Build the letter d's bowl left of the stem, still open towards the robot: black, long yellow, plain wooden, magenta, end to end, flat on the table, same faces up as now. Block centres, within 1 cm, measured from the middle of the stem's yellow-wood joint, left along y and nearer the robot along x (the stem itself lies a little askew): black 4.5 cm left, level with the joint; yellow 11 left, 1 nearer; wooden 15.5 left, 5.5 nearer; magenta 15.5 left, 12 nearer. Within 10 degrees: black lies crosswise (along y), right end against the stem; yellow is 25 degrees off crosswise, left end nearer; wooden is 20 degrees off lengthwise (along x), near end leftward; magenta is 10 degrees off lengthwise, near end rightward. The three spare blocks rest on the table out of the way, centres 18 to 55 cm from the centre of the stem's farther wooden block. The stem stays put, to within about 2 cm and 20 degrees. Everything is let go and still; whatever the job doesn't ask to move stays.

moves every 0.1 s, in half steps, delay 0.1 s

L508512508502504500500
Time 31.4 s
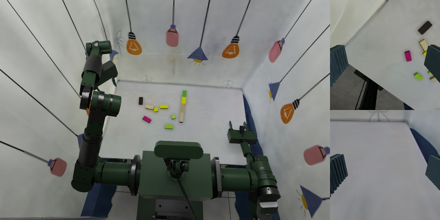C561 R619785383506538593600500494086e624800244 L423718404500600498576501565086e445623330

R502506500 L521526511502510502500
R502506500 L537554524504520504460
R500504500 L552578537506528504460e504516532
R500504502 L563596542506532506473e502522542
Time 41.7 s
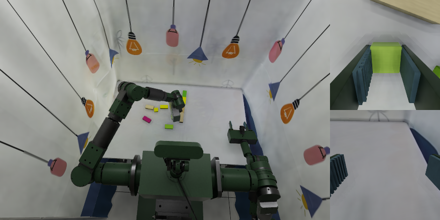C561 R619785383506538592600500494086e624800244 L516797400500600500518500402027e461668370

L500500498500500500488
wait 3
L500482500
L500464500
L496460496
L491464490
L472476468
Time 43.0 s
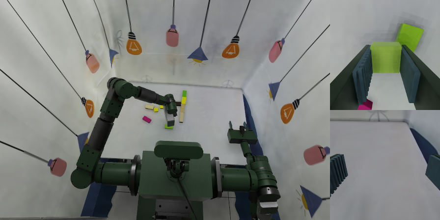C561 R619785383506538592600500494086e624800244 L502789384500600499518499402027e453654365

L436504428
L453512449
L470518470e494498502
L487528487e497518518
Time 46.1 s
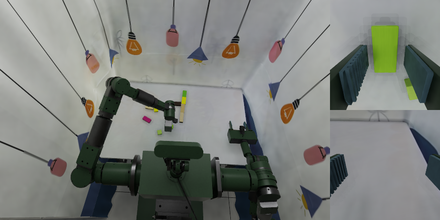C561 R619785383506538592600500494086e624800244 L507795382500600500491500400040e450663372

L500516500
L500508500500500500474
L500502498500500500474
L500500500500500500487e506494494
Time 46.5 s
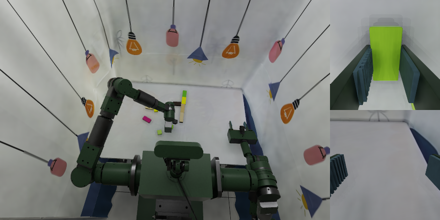C561 R619785383506538592600500494086e624800244 L507797382500600500491500400026e451664373

L500500500500500500488
L500500500500500500488
hold
hold
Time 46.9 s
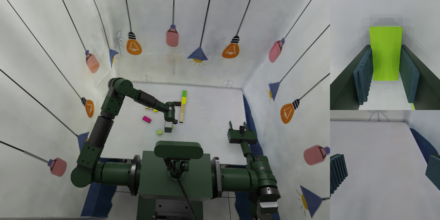C561 R619785383506538592600500494086e624800244 L507797382500600500491500400026e451663372

L500482500
L500464500
L502460494
L501464486
L505480456
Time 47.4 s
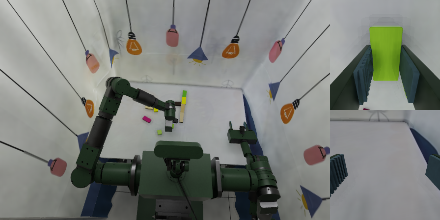C561 R619785383506538592600500494086e624800244 L508790381500600500490500400026e451659369

L510494427
L508510435
L504520458
L501530480
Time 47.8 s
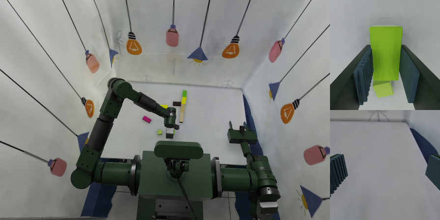C561 R619785383506538592600500494086e624800244 L509791368500600500491500400026e455656365

L502536494
L500526498
L500516498e495518516
L500508500502498500514e489516517
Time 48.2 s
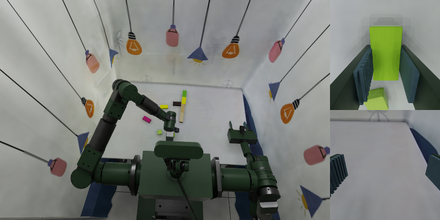C561 R619785383506538592600500494086e624800244 L510797367500600500491500400026e458658366

L500502500500498500513
L500500500500500500506
hold
hold
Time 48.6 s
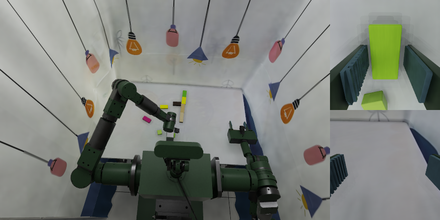C561 R619785383506538592600500494086e624800244 L509797367500600500492500400039e457660367

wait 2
L500482500
L500464500
L497460510
L493464516
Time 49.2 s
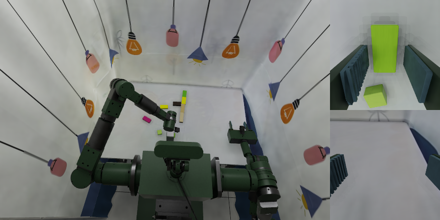C561 R619785383506538592600500494086e624800244 L510793367500600500491500400039e454658367

L479478545500496500505
L466490572500492500505
L455496593500490500500
L452498603500490500500
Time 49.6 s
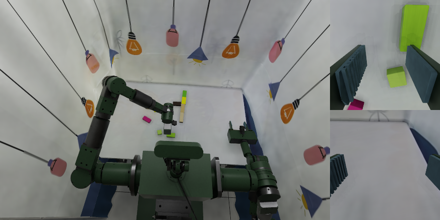C561 R619785383506538592600500494086e624800244 L503788381500600501495501400044e444658371

L448502607500490500500
L448506607500490500500
L450510603500488500500e473518518
L454512597498490498500e485516513
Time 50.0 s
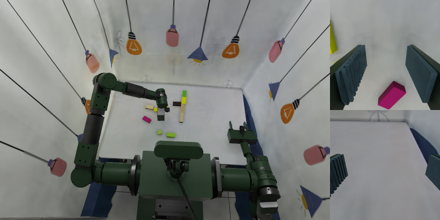C561 R619785383506538592600500494086e624800244 L491789404499600501503501400044e435663377

L468508568500492500500
L480506541
L489502521
L498502504
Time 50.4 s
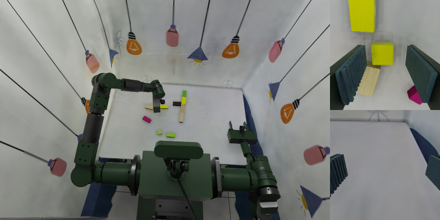C561 R619785383506538592600500494086e624800244 L487790414500600501506501400044e433665379

hold
hold
L500508500
L500518500
L500526500
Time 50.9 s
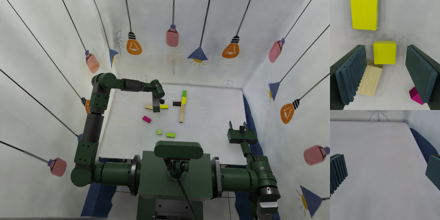C561 R619785383506538592600500494086e624800244 L487792415500600501506501400044e433666379

L500530500
L500524498e526500496
L500516498e528494492
L502506500500500500471
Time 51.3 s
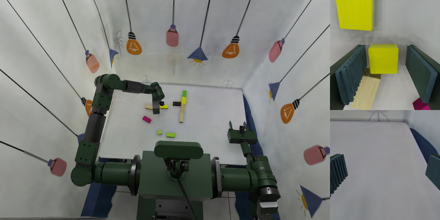C561 R619785383506538592600500494086e624800244 L487797414500600500506500400044e436668380

L500502500498500500471
L500502500500500500485
L500500500500500500489e510494495
L500500500500500500489e510494495
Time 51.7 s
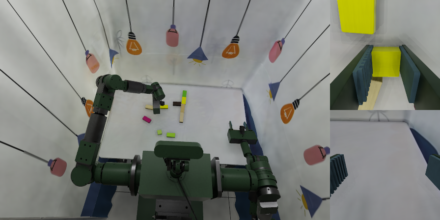C561 R619785383506538592600500494086e624800244 L487797415500600500506500400027e437668379

L500500500500500500489
hold
hold
hold
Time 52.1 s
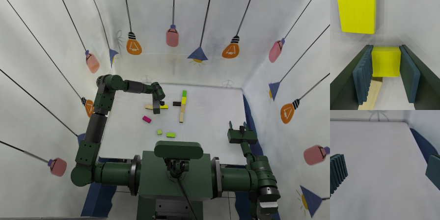C561 R619785383506538592600500494086e624800244 L487797415500600500506500400027e438667378

L500482500
L500464500
L498460508
L497464512
L488478535e500494498
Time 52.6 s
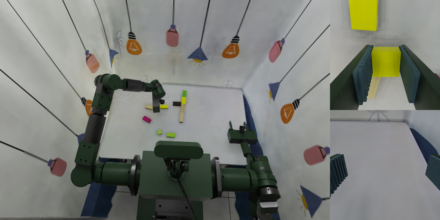C561 R619785383506538592600500494086e624800244 L487791415500600500506500400027e437665378

L479490557e498510506
L476502568
L474508570
L481516553
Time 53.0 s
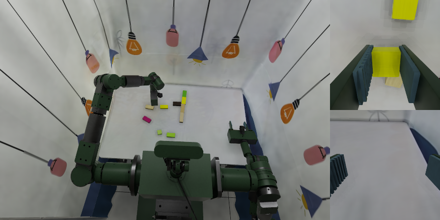C561 R619785383506538592600500494086e624800244 L482789429500600501506501400027e435668379

L488522533
L493532512e518516505
L498538502e524512501
L502526500
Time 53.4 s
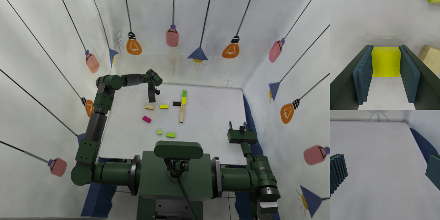C561 R619785383506538592600500494086e624800244 L480795433500600500506500400027e436673382

L502514500
L500506500500498500514
L500504500500498500514
L500502500500500500506
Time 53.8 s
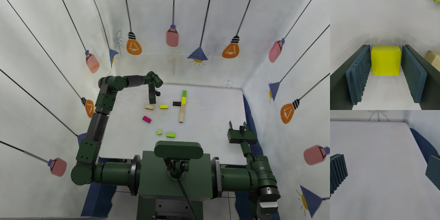C561 R619785383506538592600500494086e624800244 L480797433499600500507500400040e437674382

hold
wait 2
L500482500
L500464500
L506460498
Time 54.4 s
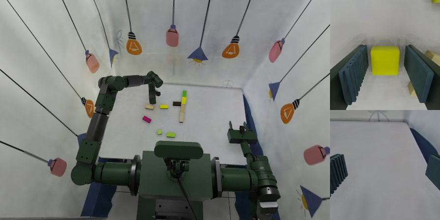C561 R619785383506538592600500494086e624800244 L481794433500600500507500400040e438673381

L512464493
L535478478500504500500
L558488463500508498500
L571500452500510498500e557484477
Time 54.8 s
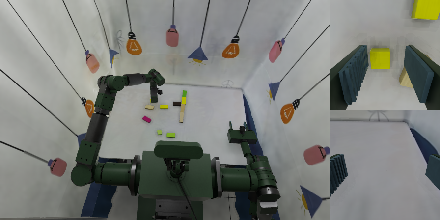C561 R619785383506538592600500494086e624800244 L487789429500600500504500400040e441669378

L575506452500510500500e563490476
L556506463500508502500
L535506476
L515504489
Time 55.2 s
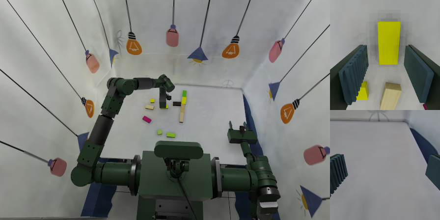C561 R619785383506538592600500494086e624800244 L499790421500600500499500400040e450668375

L504500498
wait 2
L500510500
L500520500
L500526500
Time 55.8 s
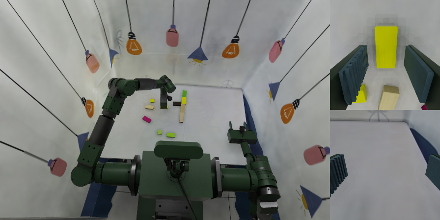C561 R619785383506538592600500494086e624800244 L499792421500600500499500400040e451669375

L500530498
L500524498
L500516500
L500508502502502500472
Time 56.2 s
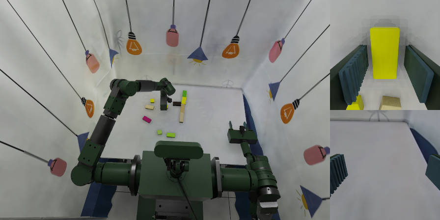C561 R619785383506538592600500494086e624800244 L499797420500600500499500400040e452671376

L500502500502502500472
L500500500500500500487e490502505
L500500500500500500488e490504507
L500502500500500498488
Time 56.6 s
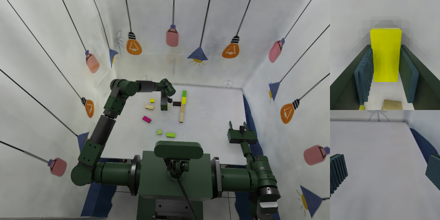C561 R619785383506538592600500494086e624800244 L500797421500600501498501400025e452672377

L498500500500500500488
hold
hold
hold
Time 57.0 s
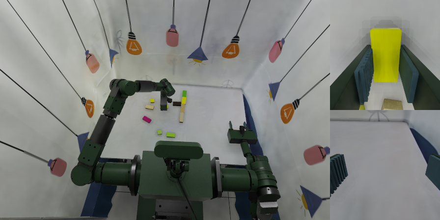C561 R619785383506538592600500494086e624800244 L500797421500600501498501400025e451672377

hold
L500482500
L500464500
L504460504500494500490
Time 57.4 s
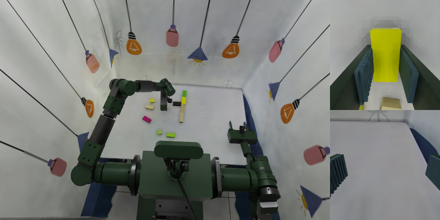C561 R619785383506538592600500494086e624800244 L500794420500600501498501400025e451671376

L508466506500488500490
L523484515500464500490
L533498522500442500490
L531506516500454500490
